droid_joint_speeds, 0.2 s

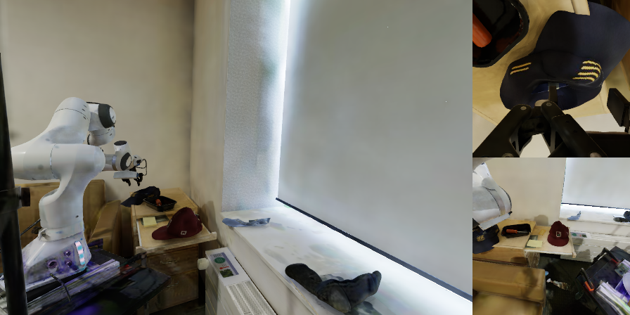R joints 46 50 -10 -91 12 171 -2, 661 487 175, 45 27 -85, -51 86 0, 57. Camera -380 -821 555, 88 46 -12, 46 -89 2

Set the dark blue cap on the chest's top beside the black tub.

[-0.01, -0.01, 0.01, -0.01, 0.02, 0.00, -0.03, 0.38]
